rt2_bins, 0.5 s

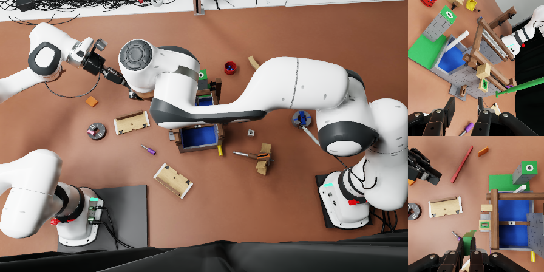R 283 177 357, 24 8 -97, 9 -99 -6, 12. L 422 296 228, -37 -77 -52, -65 -18 74, 35. Camera -165 28 1171, 35 -1 -94, -6 -100 -1

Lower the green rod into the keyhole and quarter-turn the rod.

0 129 116 116 125 128 128 255 112 141 86 140 166 134 152
